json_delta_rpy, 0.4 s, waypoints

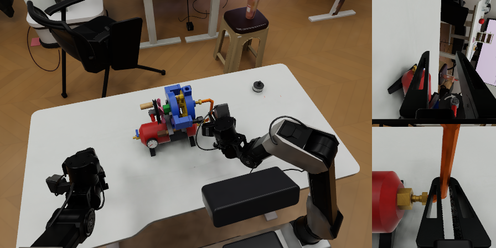R 431 -126 99, 96 -2 -28, -2 -100 0, 10. L 341 285 170, 88 11 -46, 46 -2 89, 28. Camera -51 109 805, 55 -16 -82, -27 -96 0

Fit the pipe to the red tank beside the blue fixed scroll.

{"right": {"position": {"x": -0.1, "y": 9.9, "z": 1.2}, "rotation": {"roll": -0.2, "pitch": -0.2, "yaw": 0.2}, "grip": 0.00}, "left": {"position": {"x": 0.0, "y": 0.0, "z": 0.1}, "rotation": {"roll": -0.1, "pitch": -0.1, "yaw": 0.0}, "grip": 0.30}}
